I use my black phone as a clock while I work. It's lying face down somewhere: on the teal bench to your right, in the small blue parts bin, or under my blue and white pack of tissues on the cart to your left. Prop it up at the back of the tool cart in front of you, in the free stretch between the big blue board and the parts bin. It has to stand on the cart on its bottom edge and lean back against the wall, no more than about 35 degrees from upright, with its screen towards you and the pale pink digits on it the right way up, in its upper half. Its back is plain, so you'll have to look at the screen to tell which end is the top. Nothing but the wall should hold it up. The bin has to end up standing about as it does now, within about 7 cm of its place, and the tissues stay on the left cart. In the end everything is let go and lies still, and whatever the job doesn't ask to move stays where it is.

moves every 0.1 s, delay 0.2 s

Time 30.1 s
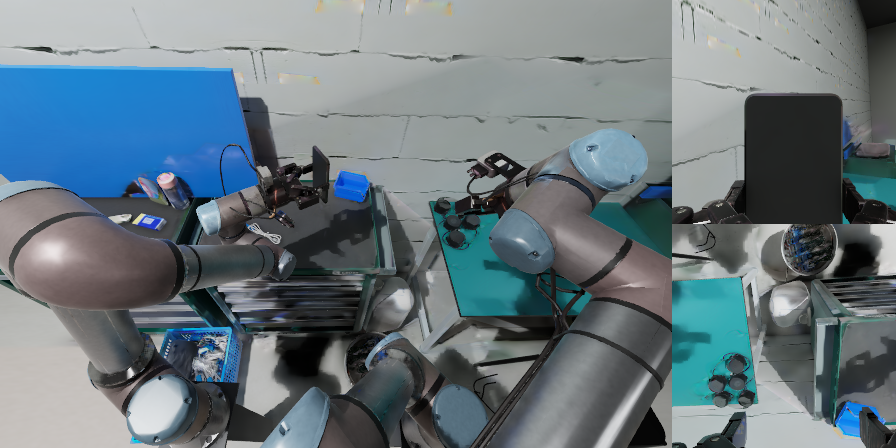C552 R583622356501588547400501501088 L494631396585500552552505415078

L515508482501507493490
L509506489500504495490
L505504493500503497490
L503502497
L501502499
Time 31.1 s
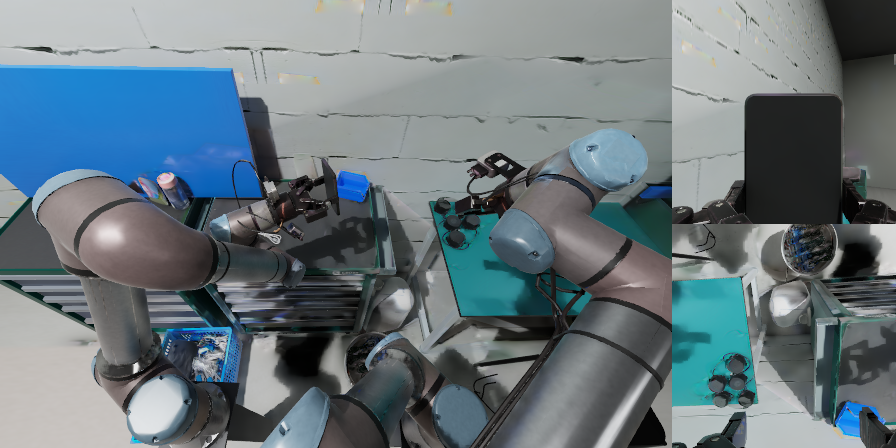C552 R583622356501588547400501501088 L501634389590489543543499410078

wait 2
R499500501500499500500
R496500503499496501500
R491501506498491501500
R484501510497485502500
R477501514496478503500
R470501518495472505500
R463501522495466506500
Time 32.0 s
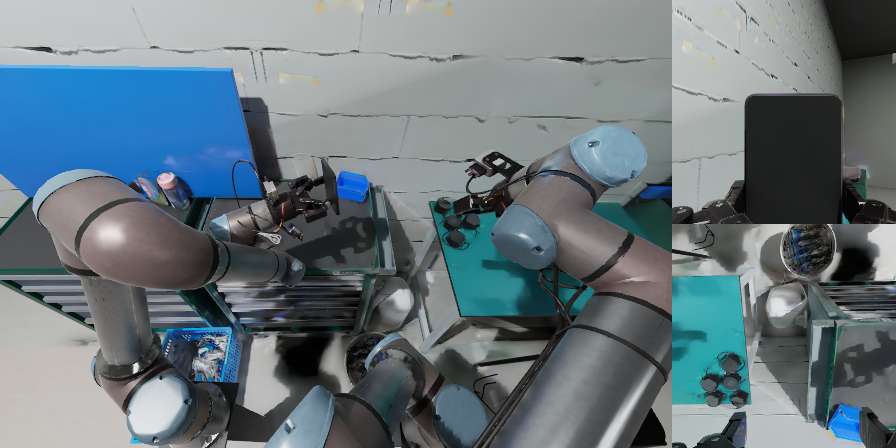C552 R581622357497589546400500494088 L500634389590490543543500410078

R457501524495461508500
R451500526496456509500
R445500527497453511500
R440500528498450513500
R436499528500448515500
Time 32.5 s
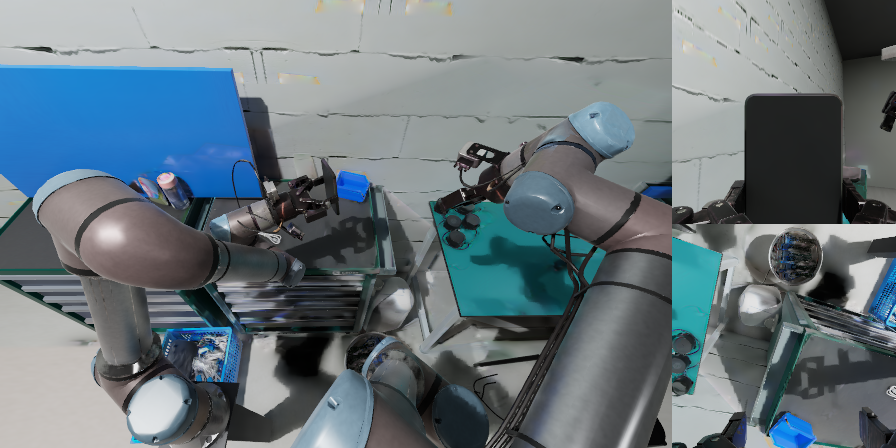C552 R568622365474590535411491455088 L500634389590490543543500410078

R433499528501447517500
R430498528503447519500
R427498527504448520500
R426499526506450522500
R425499525507452524500
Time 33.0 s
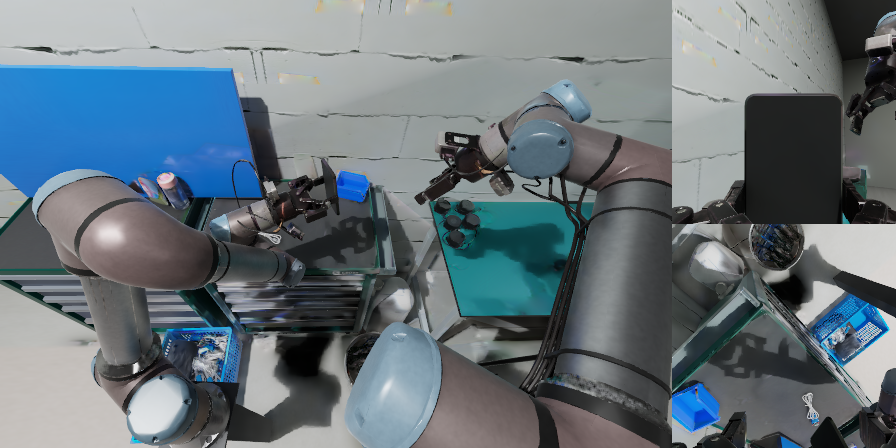C552 R551622373448584515445481419088 L500634389590490543543500410078

R425500524507455525500
R426501522507458526500
R428502521507462526500
R430503519507465525500
R434504517507469524500
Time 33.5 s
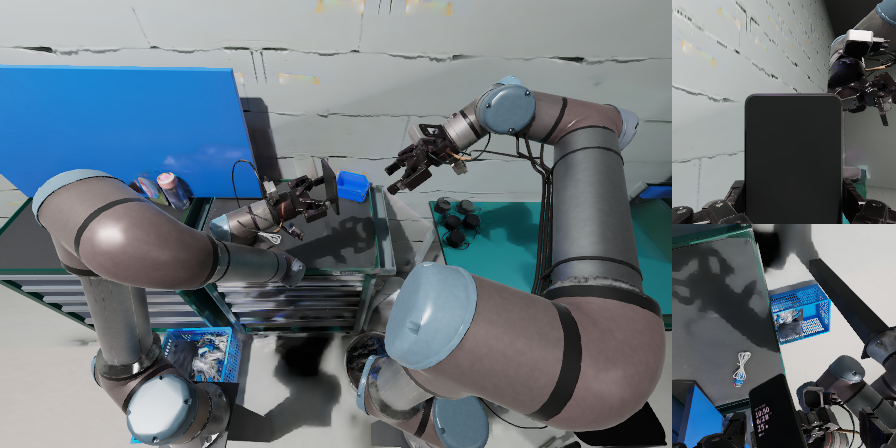C552 R529622381428568489496480402088 L500634389590490543543500410078

R438505515507473523500
R443505513506477521500
R450506511505481519500
R457505509504485516500
R465505507503489513500
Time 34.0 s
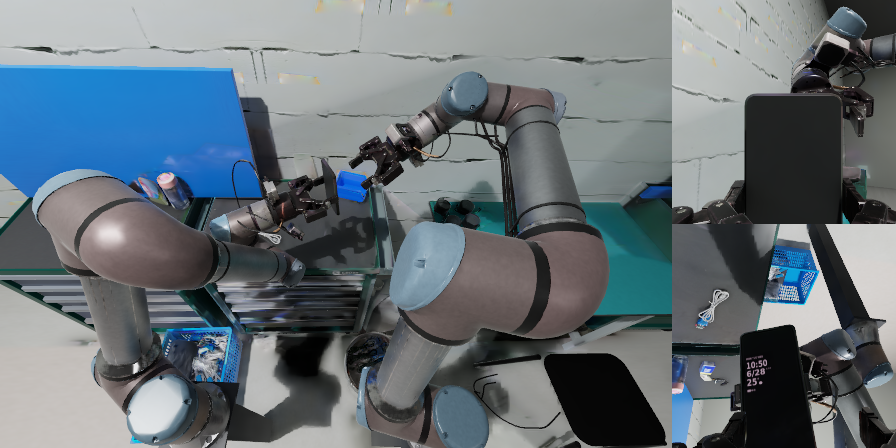C552 R510623386420551469531491405088 L500634389590490543543500410078

R475504505502492509500
R484503503502495506500
R491501502501497503500
R495501501
R497500501
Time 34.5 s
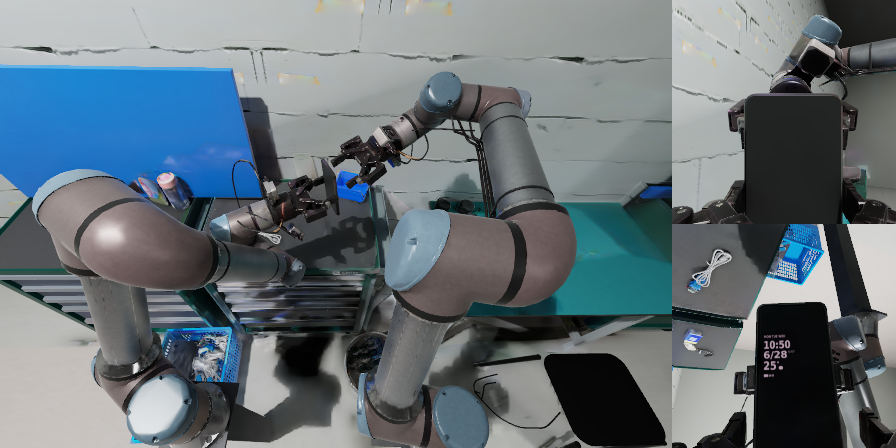C552 R500625388418542461543499410088 L500634389590490543543500410078

hold
hold
hold
hold
hold
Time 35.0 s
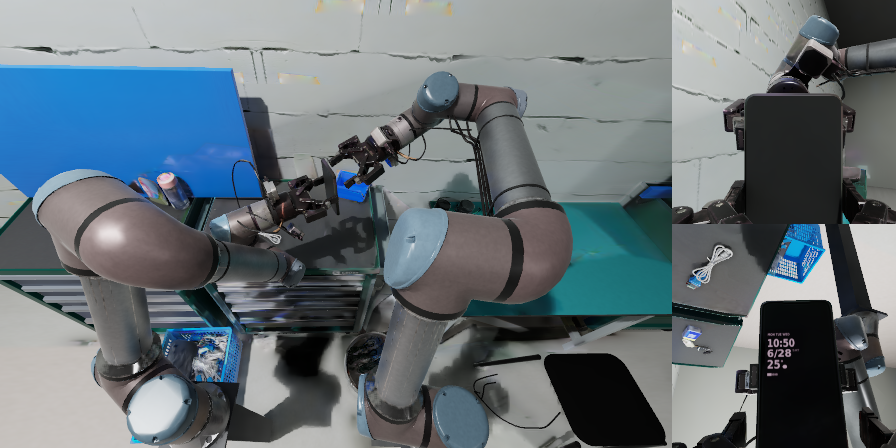C552 R499625388418541460544499410088 L500634389590490543543500410078

hold
L500500500509498505490
L500500500518497509490
L500500500534495517490
L500499499546494523490
L500499499558493529490
L500499499567492533490
L500499500572492536490
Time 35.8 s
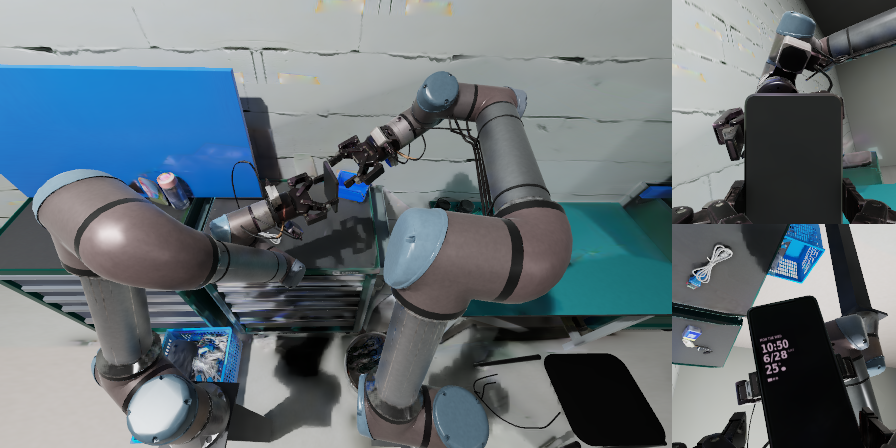C552 R499625388418541460544499410088 L500634389589490543545526414078

L500500500575491537490
L500500500576491538490
L500500500577491538490
L500500500577491538490
L500500500578491539490
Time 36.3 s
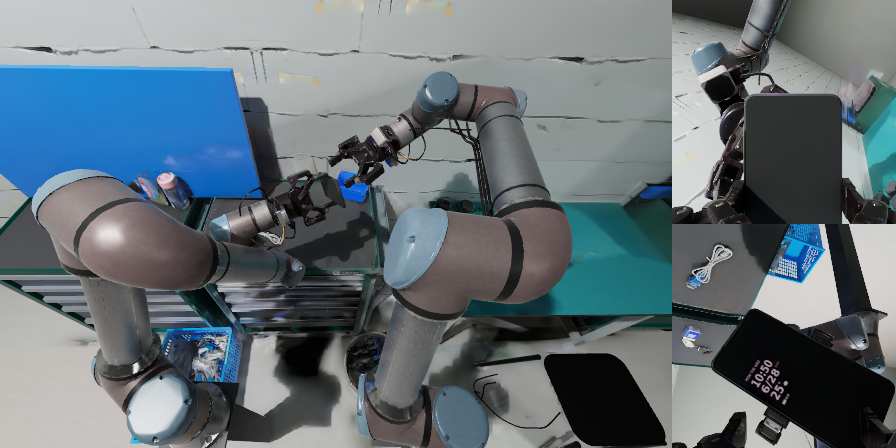C552 R499625388418541460544499410088 L500634389590489543528589463078

L500500501578491539490
L500500501579490539490
L500500501580490539490
L500499501581490540490
L500499501577491538490
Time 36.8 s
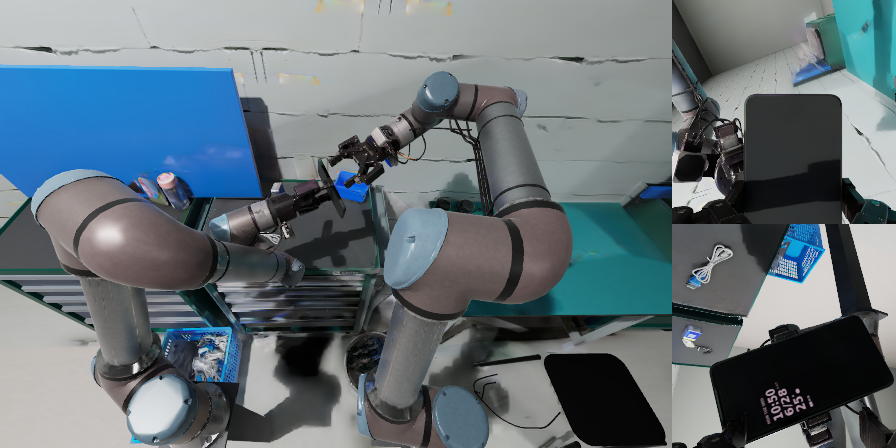C552 R499625388418541460543499410088 L501634389590489543492591541078

L500500501574491537490
L500500500564492532490
L500499500554493527490
L500499500537495518490
L500499500523497511490
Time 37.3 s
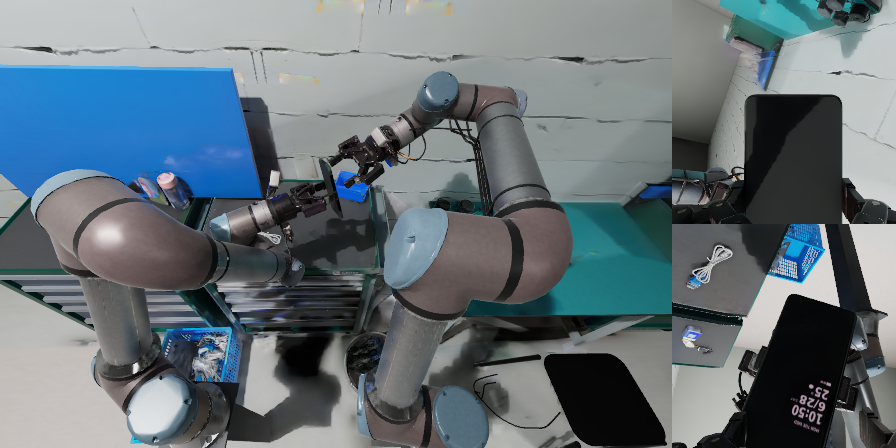C552 R499625388418541460543499410088 L501634389590489542461522589078

L500500500513499506490
L500499500506500503490
L500500500503500501490
hold
hold
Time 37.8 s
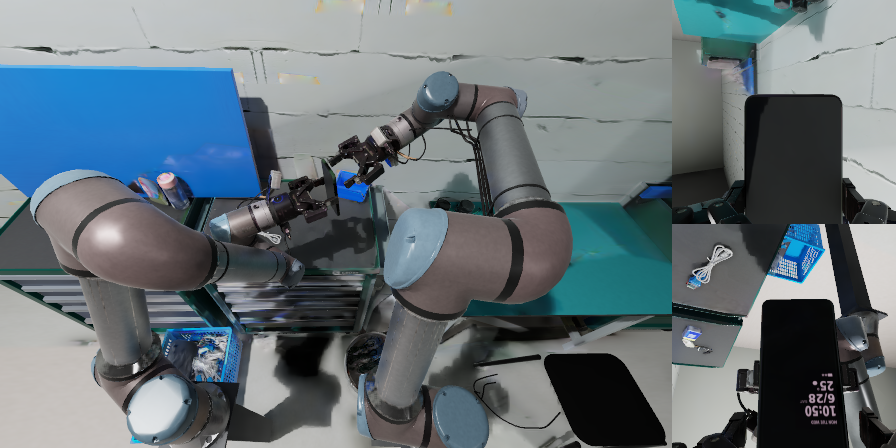C552 R499625388418541460544499410088 L501634389590489542458501591078

hold
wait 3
R495503497
R485508492498501500500
R480511489497501499500
R481509490497501500500
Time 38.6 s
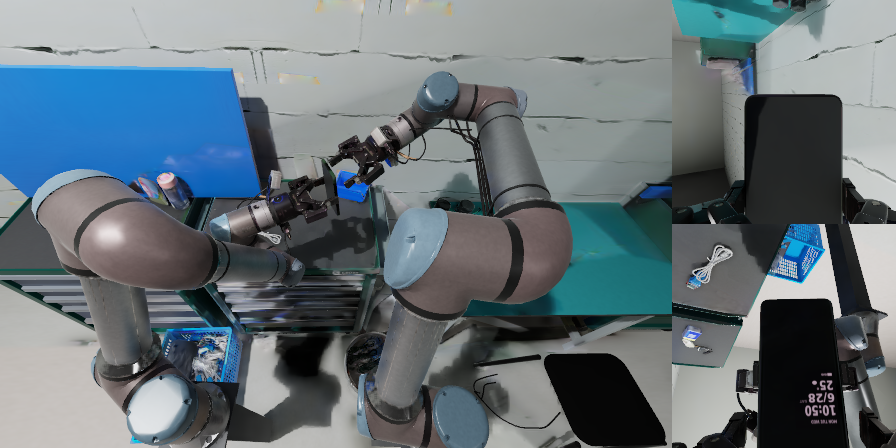C552 R499625388418541460543499410088 L501634389590489542458500591078

R486507493
R492504496
R495502498
R497501499
hold
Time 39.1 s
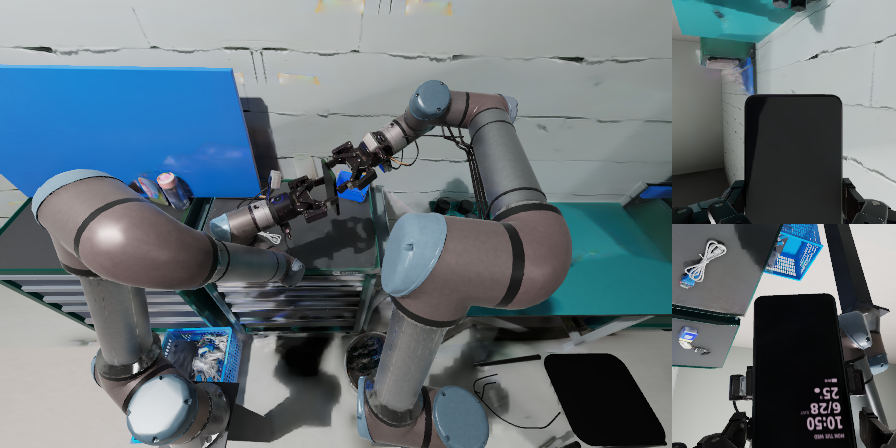C552 R494628386418540460543497410088 L501634389590489542457500590078

hold
hold
hold
R501499500500500499460
R501499500500500499460
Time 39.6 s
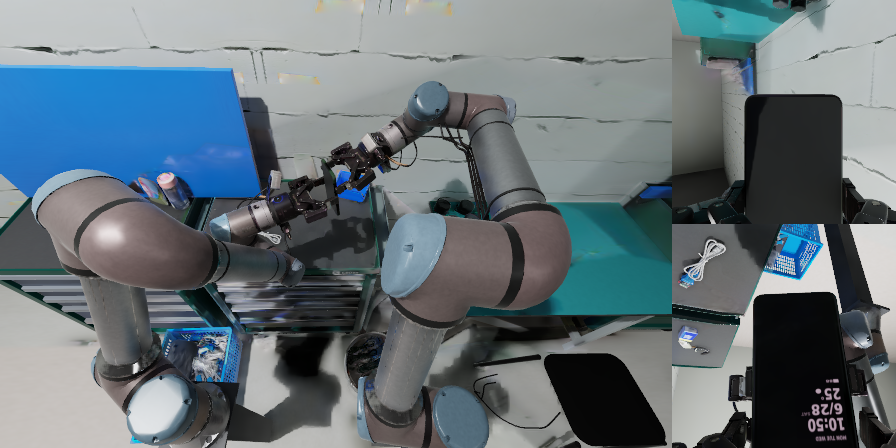C552 R494628386418540460543497410088 L501634389590489542457500590078

R501499500500500500460
hold
R500499500500500500460
R500500500500500500460
R500500500500500500460
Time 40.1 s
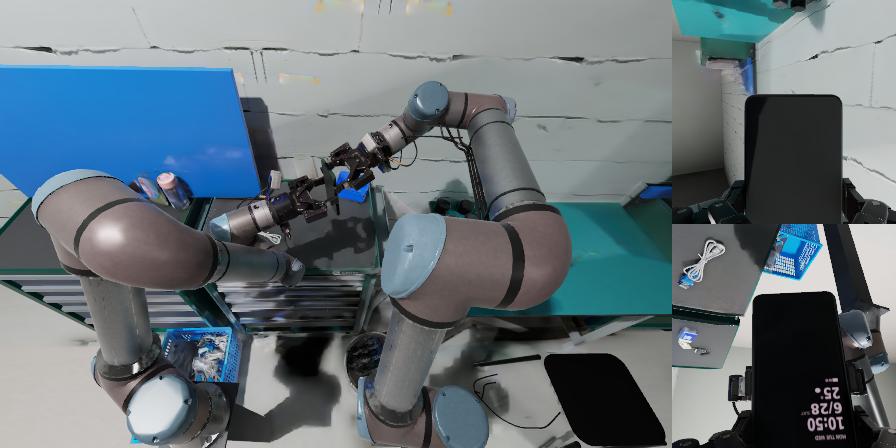C552 R494628386418540460543497410078 L501634389590489542457500590078

L500500500500500500514
L499500500500500500510
L499500500500500500510
L499500500500500500510
L500500500500500500510
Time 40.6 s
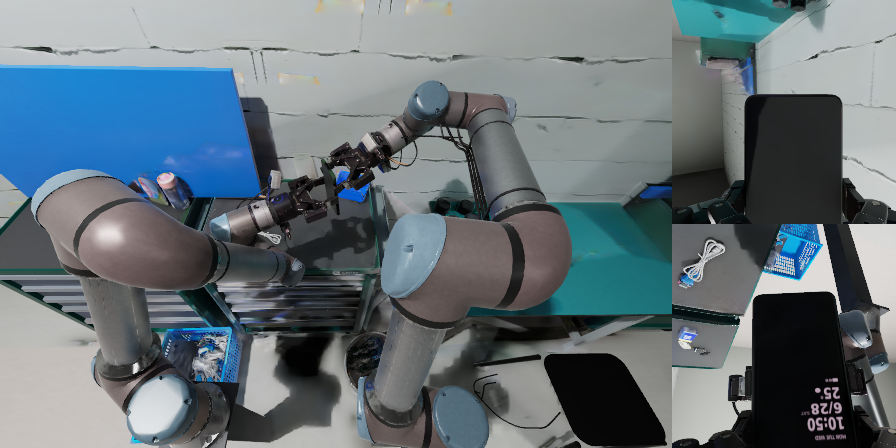C552 R494628386418540460543497410078 L501634389590489542457500590078

hold
hold
L475503491
L432509470
L413511457
L424510461
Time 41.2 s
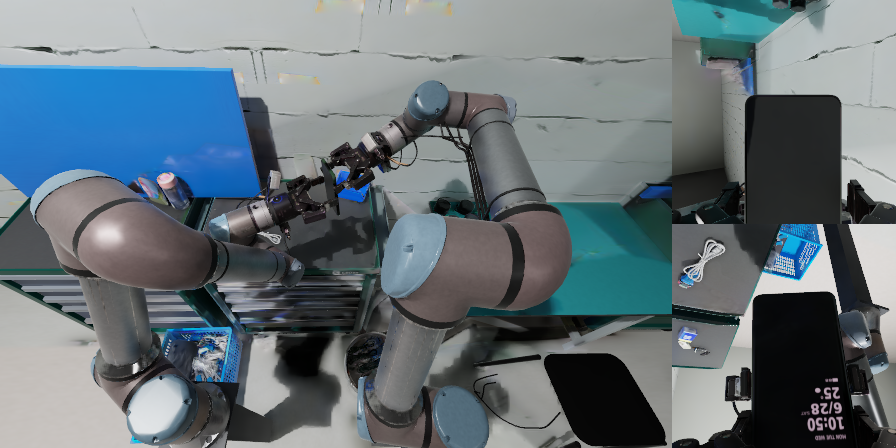C552 R494628386418540460543497410078 L497634388590489542457500590087

L447507470
L471504482
L486502491
L494501495
L498500498
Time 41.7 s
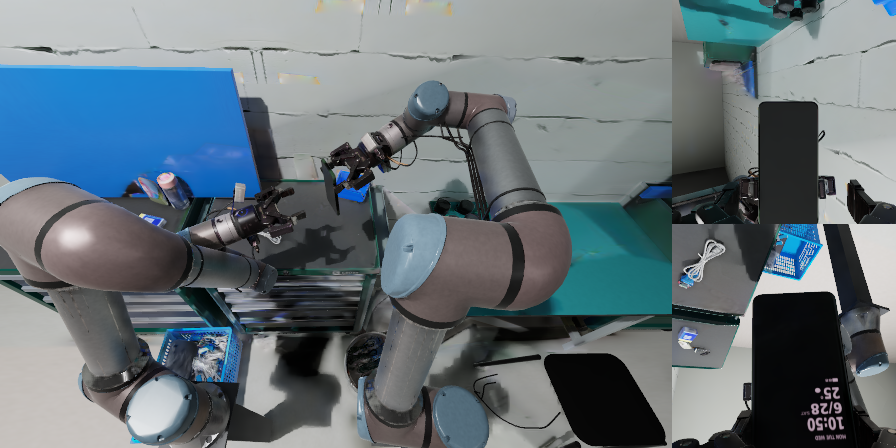C552 R494628386418540460543497410078 L479637379590489542457500590087

hold
L502500501
L502500502
L502500502
L502500502
L502500502
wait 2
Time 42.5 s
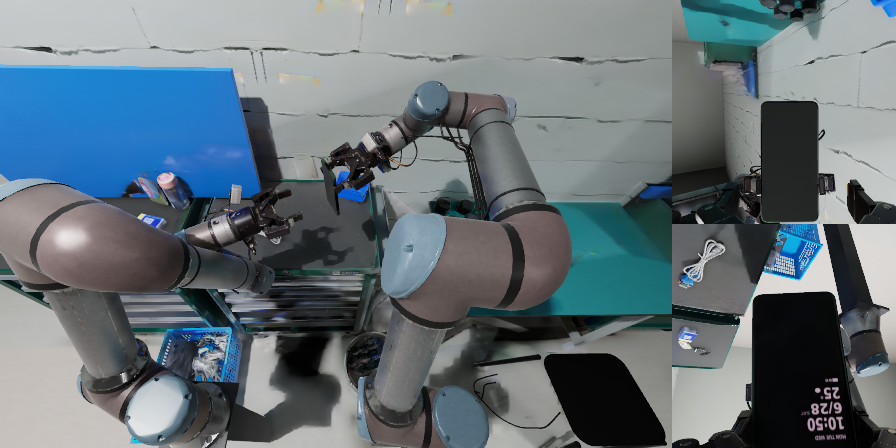C552 R494628386418540460543497410078 L478637378590489542457500590087

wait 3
R500501501
R500504503500500497490
R500509506499499494490
R499515510498499490490
R498522514497499486490
R497528520497499482490
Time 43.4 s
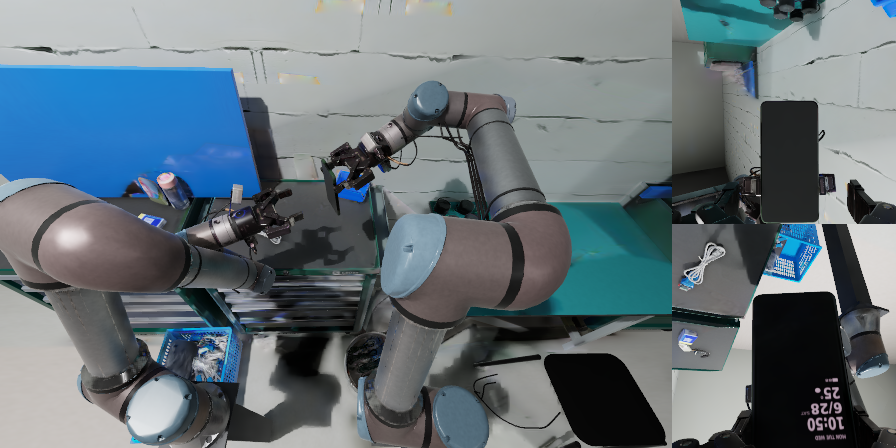C552 R494628386419542460543496410078 L478637379590489542457500590087

R496533525497500479490
R495538532497502475490
R493541538498504473490
R492544545499507470490
R490545551501510469490
